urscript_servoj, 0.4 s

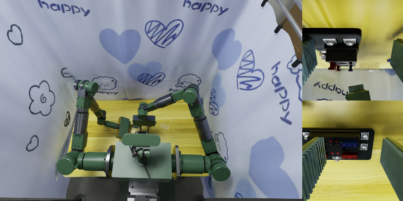R joints -133 -112 158 -99 -30 -52 -93, 287 20 64, -17 1 -99, 0 -100 -1, 50. L joints -34 98 -107 131 -114 45 11, 280 86 22, 0 -80 -60, 100 0 0, 66. Camera -158 -47 1252, 50 2 -86, 3 -100 -1
servoj([-2.3217, -1.9574, 2.7640, -1.7246, -0.5154, -0.9131, -1.6182]) # right
rq_move(107) # right
servoj([-0.6018, 1.7073, -1.8743, 2.2779, -1.9899, 0.7912, 0.1984]) # left
rq_move(59) # left

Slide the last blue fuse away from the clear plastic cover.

servoj([-2.2243, -2.0184, 2.7044, -1.7254, -0.3550, -0.8427, -1.2089]) # right
rq_move(108) # right
rq_move(58) # left
